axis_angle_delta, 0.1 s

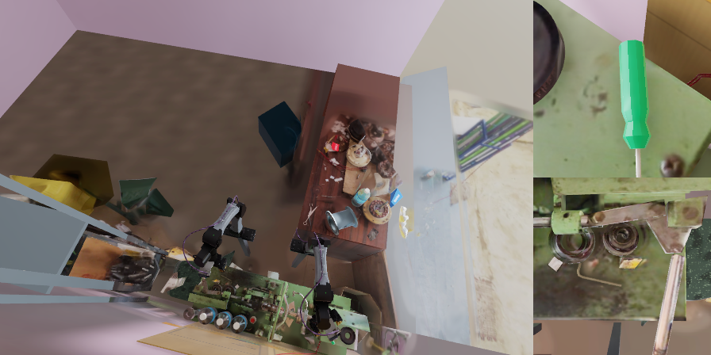R 275 -272 310, 47 0 -88, 1 -100 0, 93. L 410 361 287, 53 44 -73, 61 -79 -3, 93. Camera 361 44 1713, -42 -10 -90, -23 97 0

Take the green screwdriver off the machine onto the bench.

left position: 0.8 0.2 1.7; rotation: 0.27 -0.90 0.35 4.2
